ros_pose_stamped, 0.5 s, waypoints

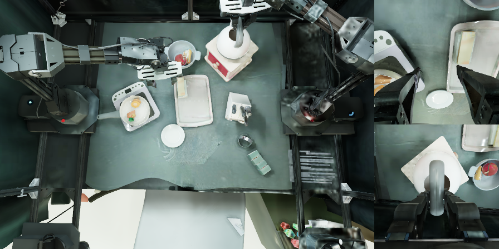R 231 -163 250, -1 0 -100, -10 99 0, 20. L 88 96 105, 1 -2 -100, 13 -99 3, 54. Camera -230 1 946, 18 1 -98, 1 -100 -1
right_pose: {position: {x: 0.2312, y: -0.1632, z: 0.2497}, orientation: {x: 0.051, y: -0.999, z: 0.002, w: 0.007}}
right_gripper: {position: 0.0199}
left_pose: {position: {x: 0.0876, y: 0.0963, z: 0.1050}, orientation: {x: 0.998, y: 0.067, z: 0.006, w: 0.012}}
left_gripper: {position: 0.0545}

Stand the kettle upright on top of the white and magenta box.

right_pose: {position: {x: 0.2404, y: -0.1655, z: 0.2333}, orientation: {x: 0.049, y: -0.999, z: -0.005, w: 0.003}}
right_gripper: {position: 0.0000}
left_pose: {position: {x: 0.0878, y: 0.0963, z: 0.1051}, orientation: {x: 0.998, y: 0.068, z: 0.006, w: 0.012}}
left_gripper: {position: 0.0559}
